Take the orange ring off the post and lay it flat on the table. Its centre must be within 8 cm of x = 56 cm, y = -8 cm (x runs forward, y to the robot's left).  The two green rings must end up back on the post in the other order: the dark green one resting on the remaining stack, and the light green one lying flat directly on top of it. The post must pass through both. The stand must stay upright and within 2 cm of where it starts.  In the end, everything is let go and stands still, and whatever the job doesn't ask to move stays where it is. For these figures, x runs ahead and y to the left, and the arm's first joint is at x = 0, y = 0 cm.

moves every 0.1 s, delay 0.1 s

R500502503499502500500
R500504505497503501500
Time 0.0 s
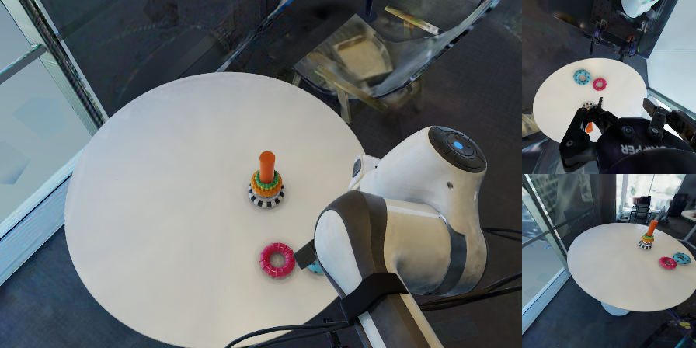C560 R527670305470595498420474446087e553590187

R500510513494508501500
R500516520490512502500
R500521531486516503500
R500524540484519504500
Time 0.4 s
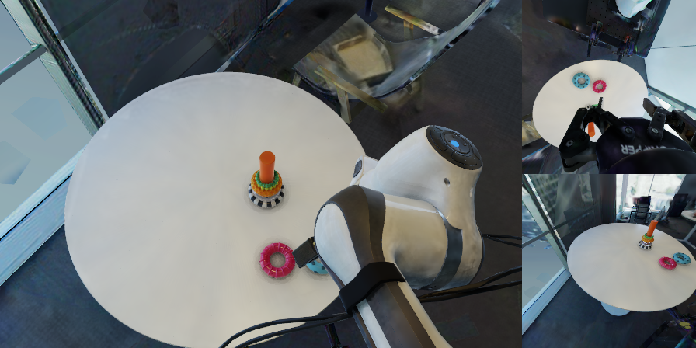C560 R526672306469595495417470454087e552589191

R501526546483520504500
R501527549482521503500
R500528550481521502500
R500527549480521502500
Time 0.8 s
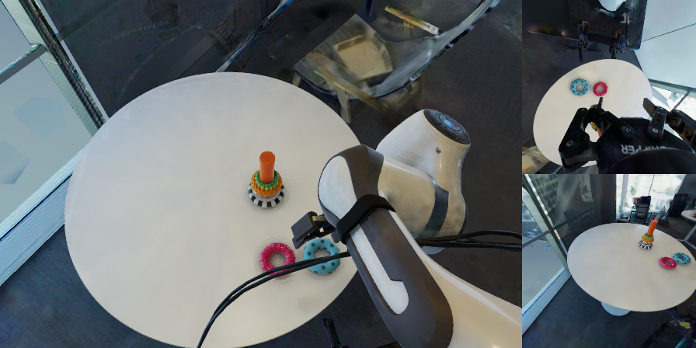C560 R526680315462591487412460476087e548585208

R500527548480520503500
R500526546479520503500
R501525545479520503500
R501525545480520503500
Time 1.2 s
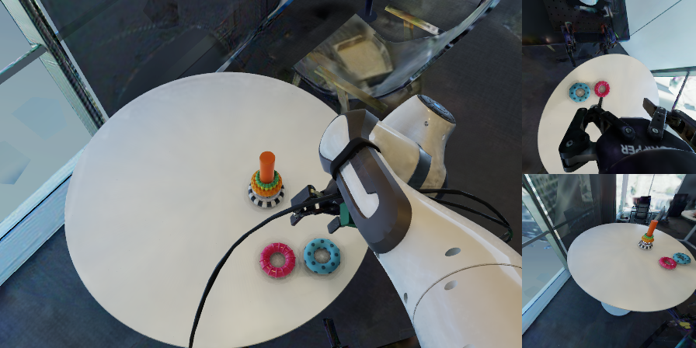C560 R526689326454587480411454503087e541585229

R501525545480520503500
R502526545480520504500
R503526544480520504500
R504526545480520504500
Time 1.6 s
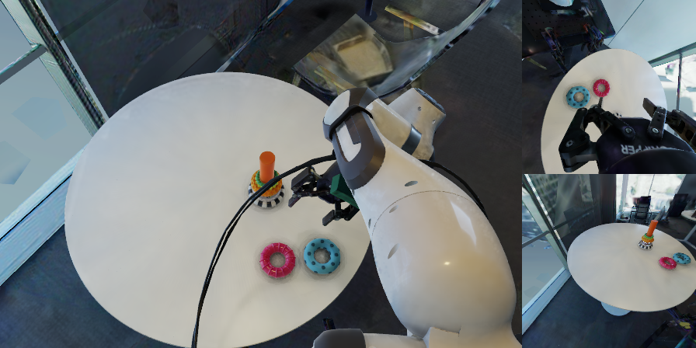C560 R525697337446581476417454530087e535590248

R504526545480520504500
R503525545480520504500
R503525544480520505500
R502525544480520505500
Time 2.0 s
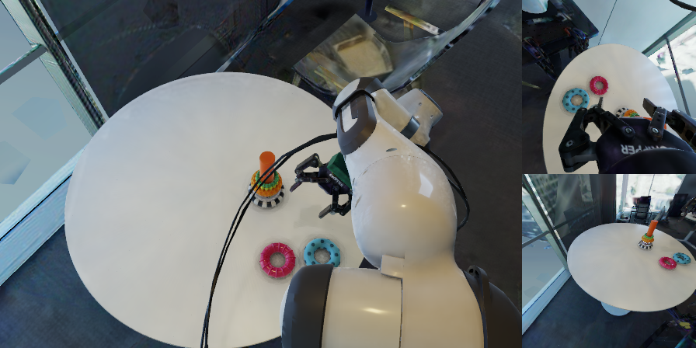C560 R526705348438574474428458555087e533600264

R501526544480520505500
R501526544480520505500
R500525544480520505500
R500525544480519506500
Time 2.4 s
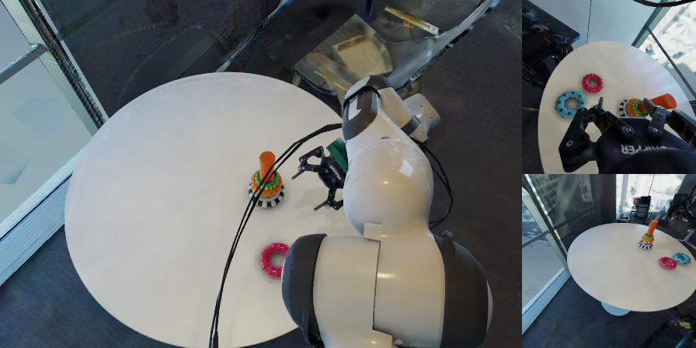C560 R526713358429567476444468576087e535611277

R500524543480519506500
R501524543480519506500
R499523541480519506500
R497522539481520506500
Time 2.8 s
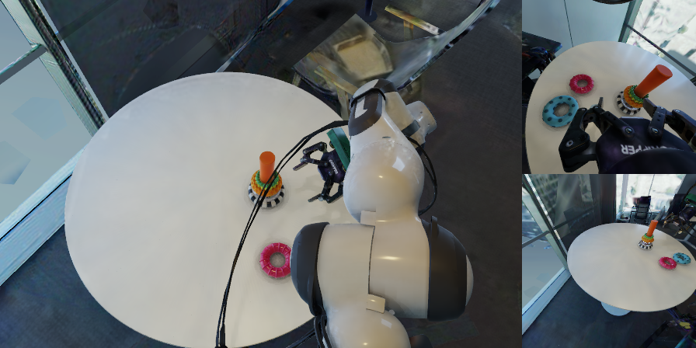C560 R526722369422559481463481591087e538623286

R491522534482519506500
R486522530483517506500
R488515522488512505500
R485513518493507503500
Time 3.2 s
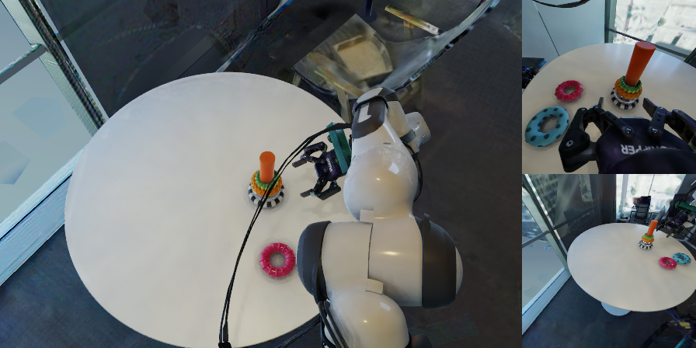C560 R523729377416553486481496598087e541633290

R485510515497504502500
R484509514498502501500
R485508513
R486508512
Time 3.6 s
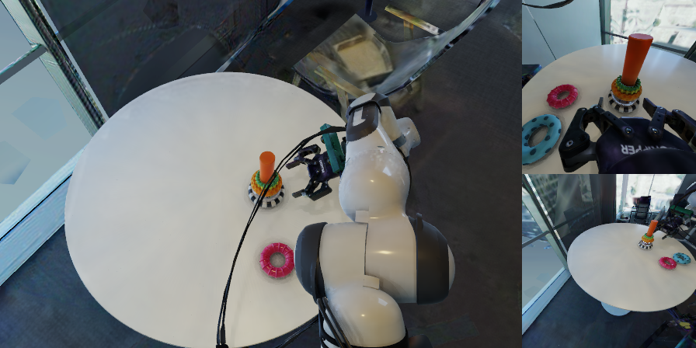C560 R518733378415550487484500599087e541637292

R488508512
R492506511
R492505510
R492504509
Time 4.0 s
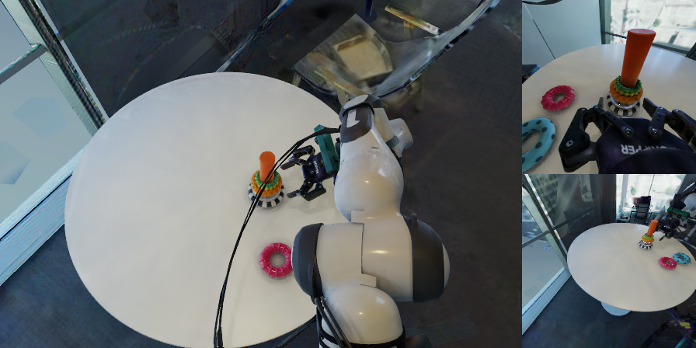C560 R515735379415550486484500599087e540638293

R491504508
R490504508
R492503508
R494502507
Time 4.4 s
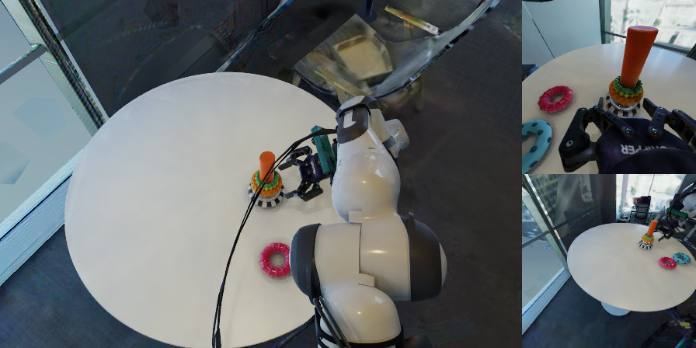C560 R514737379415550486484500599087e539639293

R496501507
R498500507
R498500507
R498500507
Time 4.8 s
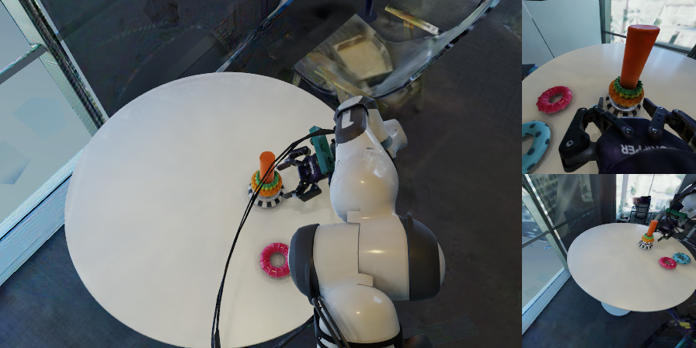C560 R513737380415550486484500599087e539639293

R498500506
R498501505
R499501503
R500501502
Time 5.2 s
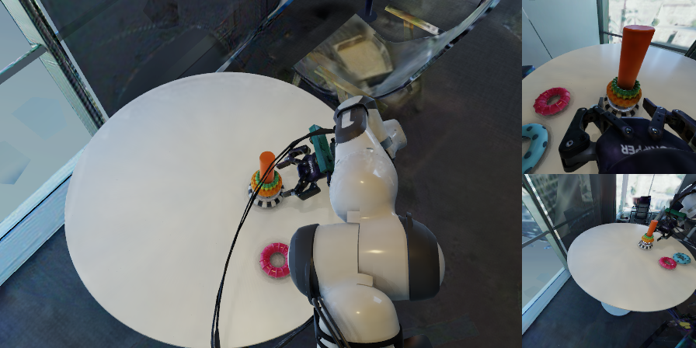C560 R512737381414550487486501599087e539639293

hold
hold
hold
hold
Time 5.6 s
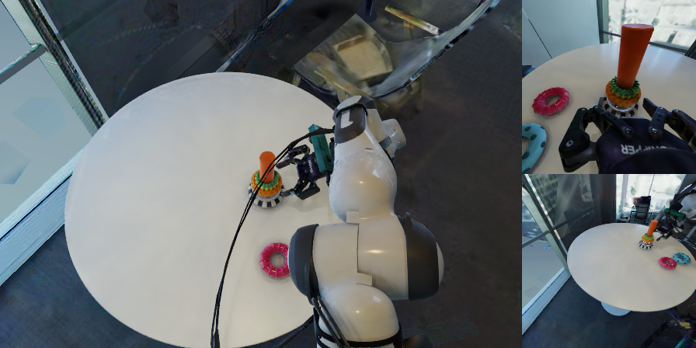C560 R512737381414550487486501599087e539640293

hold
R497501500
R494502501
R490503501
R488504501
R487504501
R488504500
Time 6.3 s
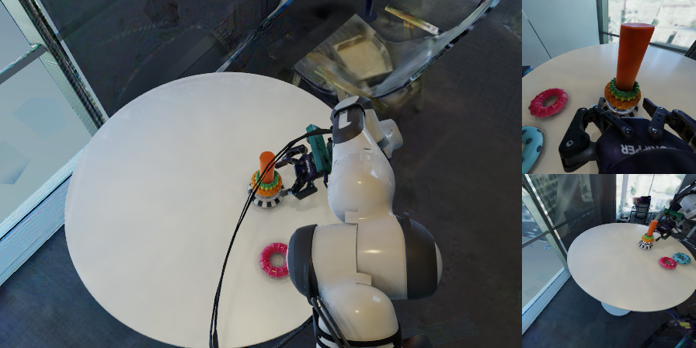C560 R510738382414550487486501599087e538640293

R489502499
R489501499
R491501498
R493501498
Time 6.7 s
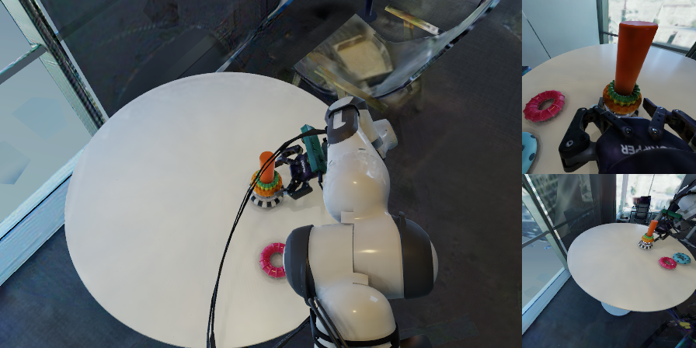C560 R507738382414550487485501599087e537640293

R496500498
R497500497
R498500497
R498500497
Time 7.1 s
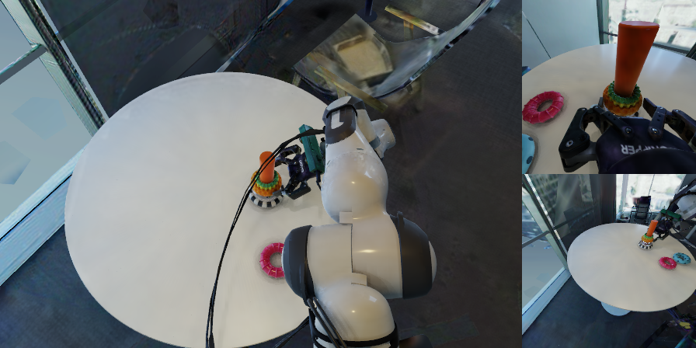C560 R506738382414550487485501599087e536640293

R498500497
R498500497
R499499497
R500499498
R500498498
R500498498
R500498498
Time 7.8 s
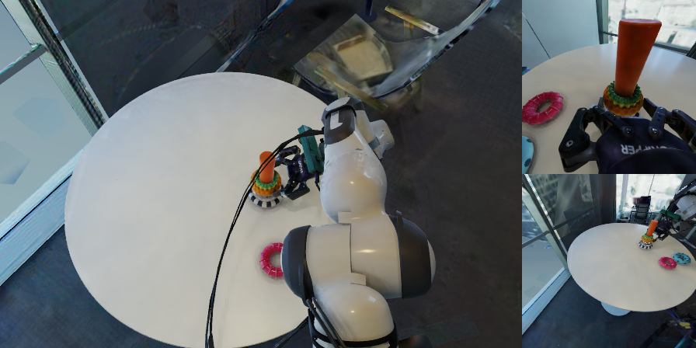C560 R506739382414550487486501599088e536640293

R500498498
R501498499
R501498499
hold
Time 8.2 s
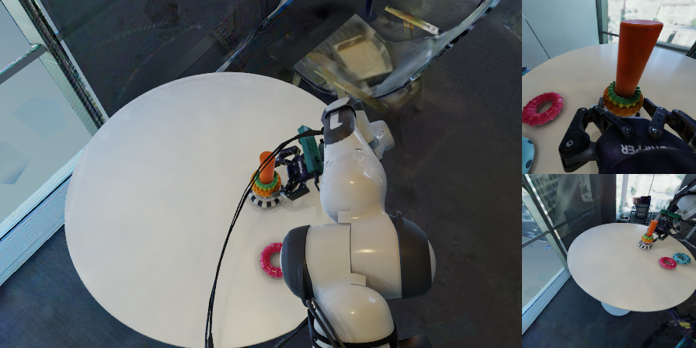C560 R505739381414550487486501599088e536639293

hold
hold
hold
hold
R501501500501500500488
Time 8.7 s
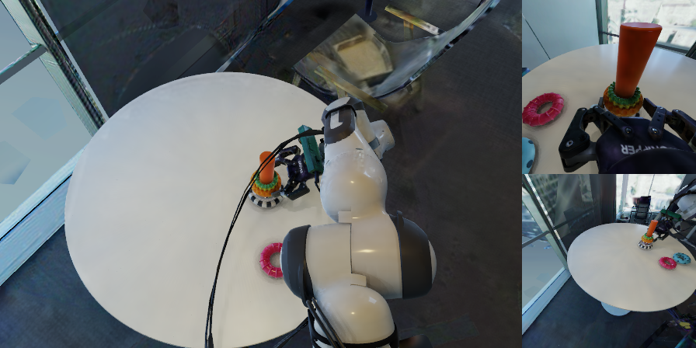C560 R505738381414550488486501599088e536639293

R501501500501500500488
R501501500500500500489
R500501500500500500490
R500496500500500500490
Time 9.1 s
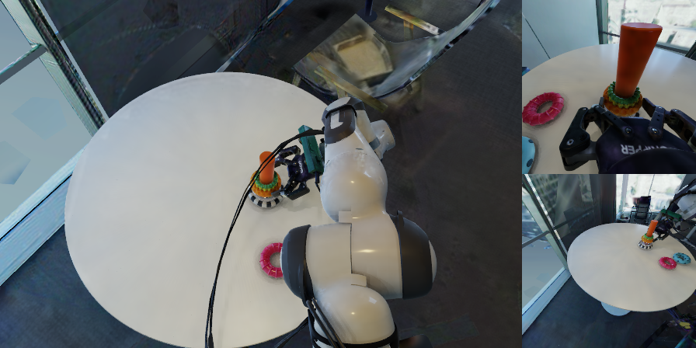C560 R506738381414550488486500599085e536638293

R500491500
R500476500
R500462499
R500446498
R499436496
R499430494
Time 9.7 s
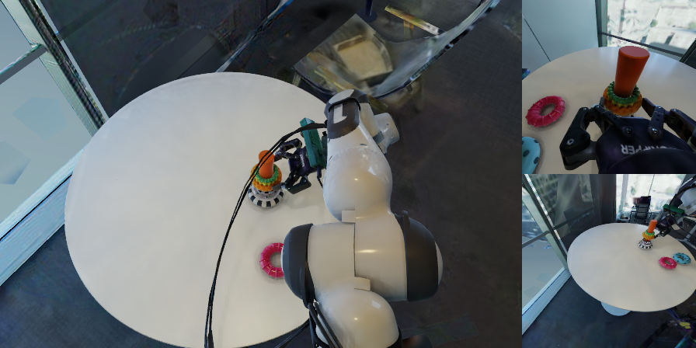C560 R506729383414551489487498599084e536634291

R498429493497499500490
R499434492496499500490
R499440491496499500490
R499456491496500501490
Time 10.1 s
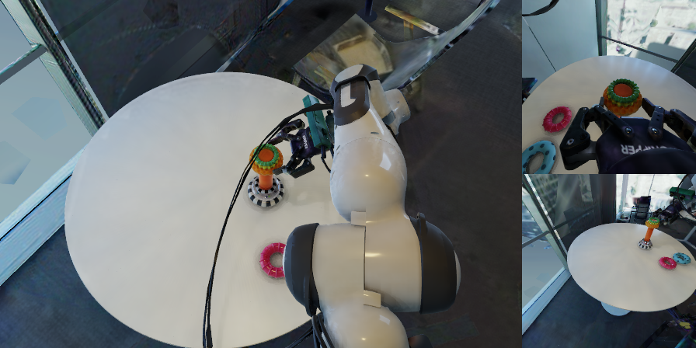C560 R506709384415551490486497599084e536624286

R499469491496500501490
R499483492496499501490
R499492492496499500490
R499496493496499500490
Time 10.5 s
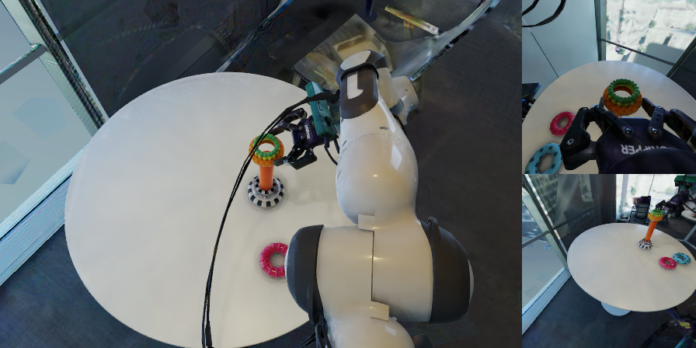C560 R506700383414550491487497599084e536619283

R499497493496499500490
R499496494496499500490
R500495495497499500490
R500495496497499500490
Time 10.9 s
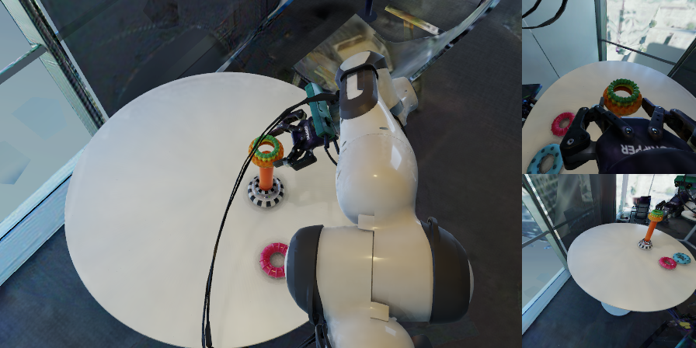C560 R506700382414550490487498599084e536619283

R500496498
R500498499
hold
hold
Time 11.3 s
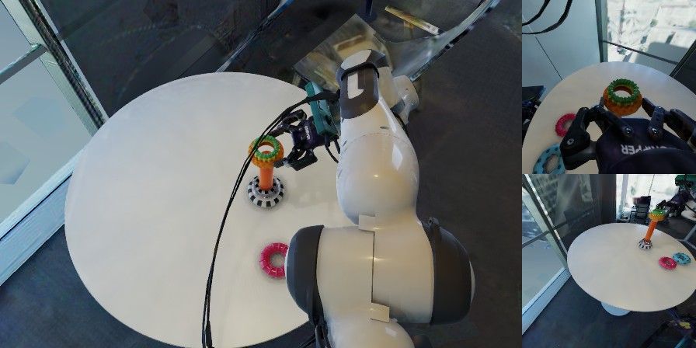C560 R506699381414550488487501599084e536618283

R500501502
R500501502
R500501502
R500501502
R500501502
R500501502
R500501502
R500502501
R501502501
R500502501
R500502501
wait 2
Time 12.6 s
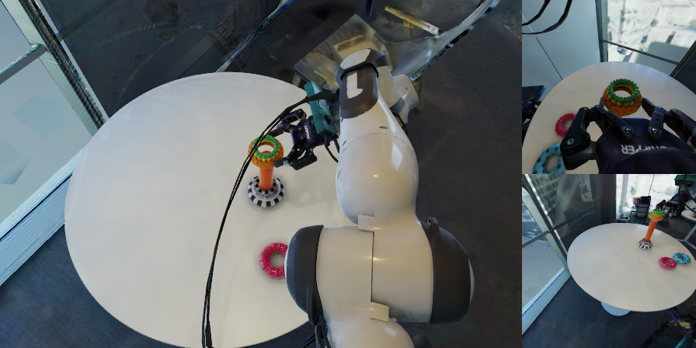C560 R506699381414550488486501599083e536619283

hold
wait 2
R505499496500499500490
R510498493
R521497484500496500490
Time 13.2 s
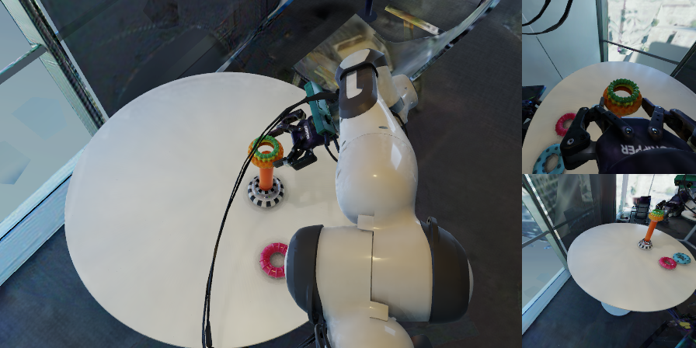C560 R506699381414550487486501599083e536619283

R531495477501494500490
R530494478502494501490
R533492476502494502490
R533491473502493502490
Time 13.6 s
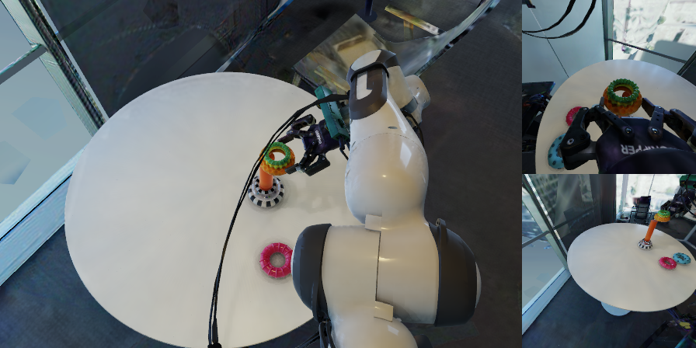C560 R514699376416551482481503598083e538619283

R535490469503492501490
R526491476503494501490
R524499477503494502490
R523509476503494502490
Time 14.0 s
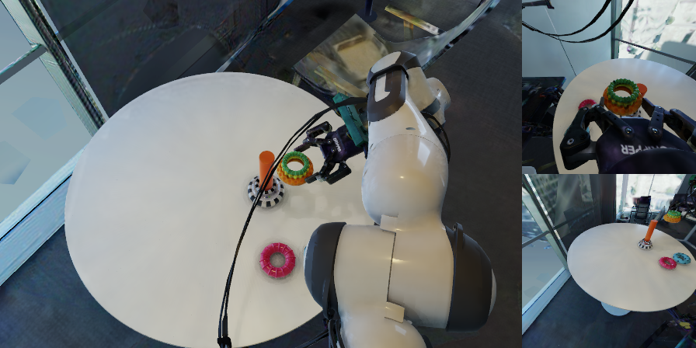C560 R524699369417551477475503597083e542619282

R519511479503494502490
R513524484503496502490
R507535488502498502490
R503539491502499502490
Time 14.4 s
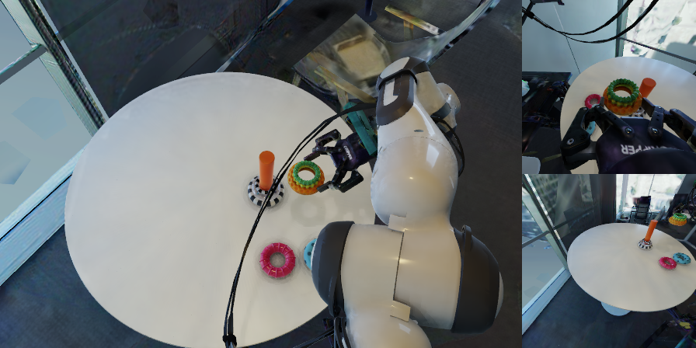C560 R530702364418551473470503595083e544620283

R501545494502500502490
R500549497503500501490
R499545500504501501490
R498546502504501501490
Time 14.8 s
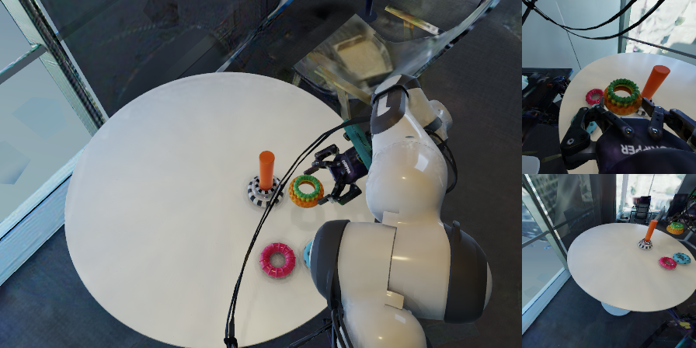C560 R531715361419550471469504595083e544625286

R498546503504502502490
R498542504504502502490
R498544506505502502490
R498545507505502502490
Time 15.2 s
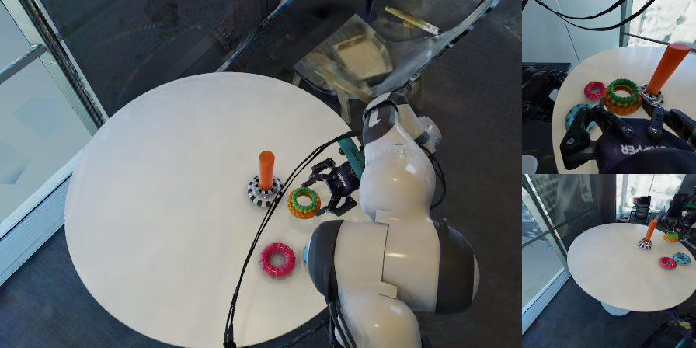C560 R531728360419550470468505595083e545631289

R498542509505502502490
R499538509505502502490
R499533510505502502490
R499527510505502502490
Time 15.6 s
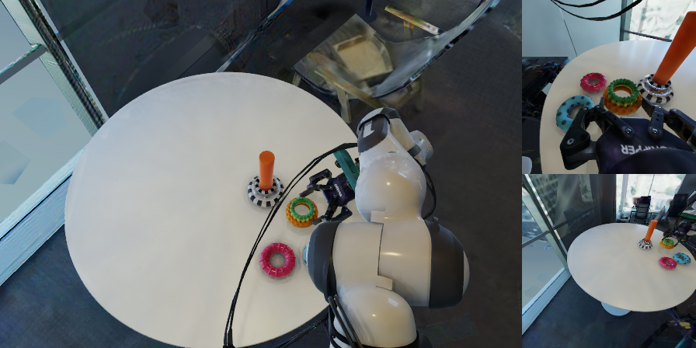C560 R531740359419550470468505595083e545637292

R499522511505502502490
R499518511505502501490
R499515510504502501490
R499510510504502501490
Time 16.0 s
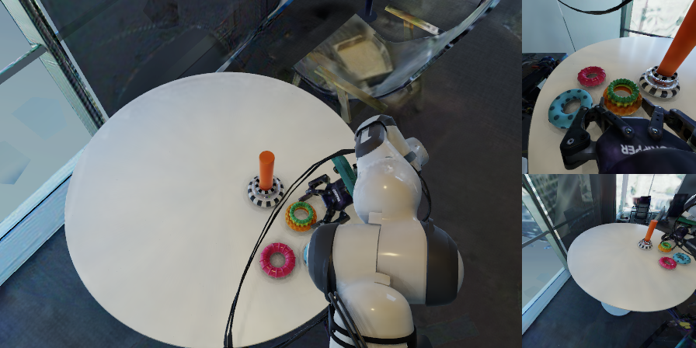C560 R531747359419550470468504595083e546641293

R499509510504502502490
R499510510505502502490
R499511509505503502490
R499512509505503501490
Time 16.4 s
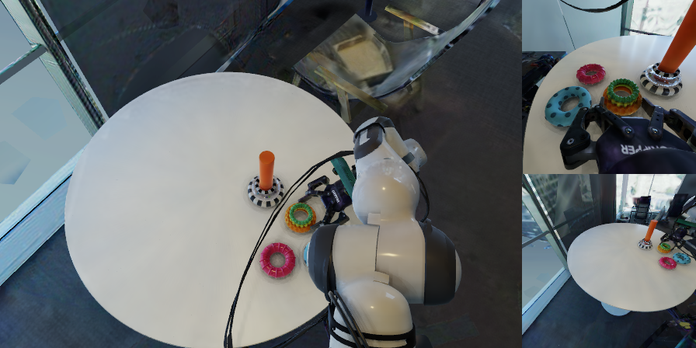C560 R531749360419550470468504594083e546643294

R499509508504503501490
R498506509504502501490
R498504509504502502490
R498504508504502502490
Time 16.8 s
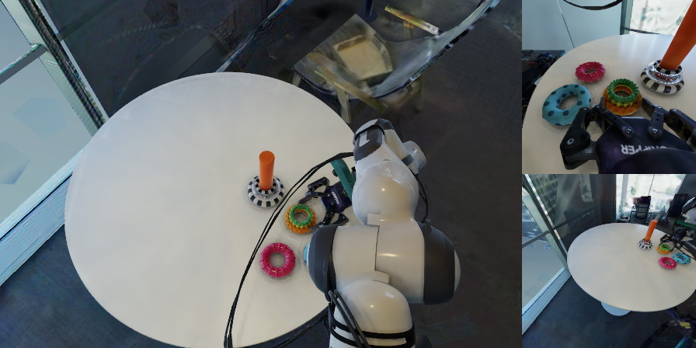C560 R531751360419550470468504595083e547644294

R499504508504502502490
R499504507504502501490
R500504506504502501490
R500505505503502500490
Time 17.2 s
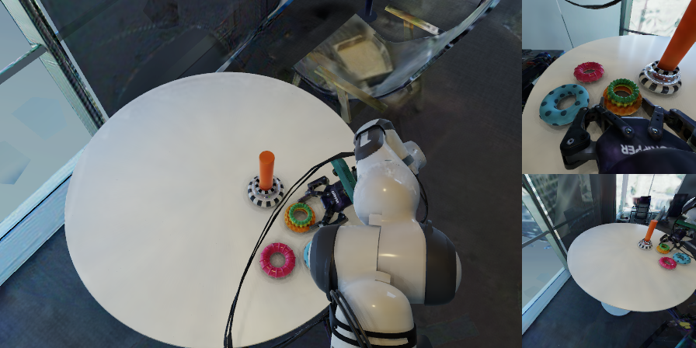C560 R530751361418549471468503595083e547645294

R500505503
R500505502
R500505501
R500505500
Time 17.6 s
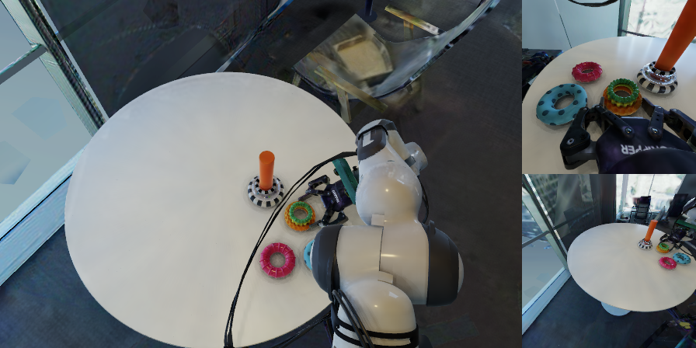C560 R530750362417549473470501595083e548645294

R500505500
R500505500
R500505500
R500505500
R500505500
R500505500
R500505500501500499514
R500505500501500499505
R500505500501500499505
R499502498
